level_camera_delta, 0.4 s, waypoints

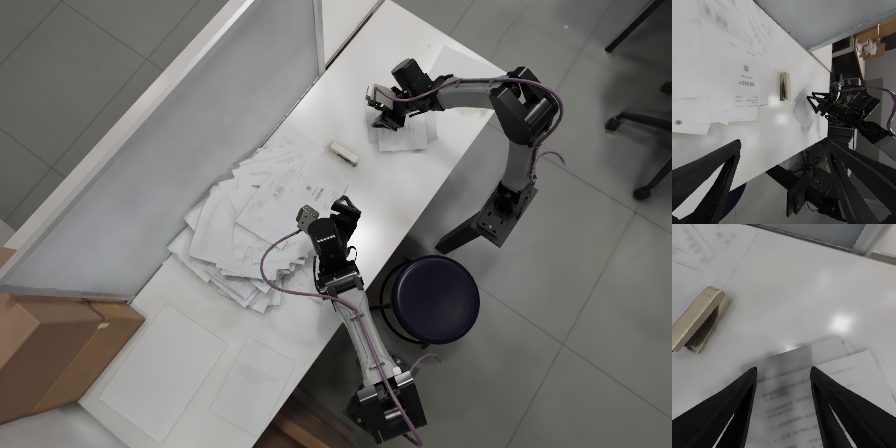R 121 1113 566, -60 80 8, 22 7 97, 52. L 2 972 235, 6 63 78, 38 -74 56, 87. Camera 1166, 0 98 21, 100 0 0

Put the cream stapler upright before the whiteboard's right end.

R458478459505527498507 L500500500500500500502
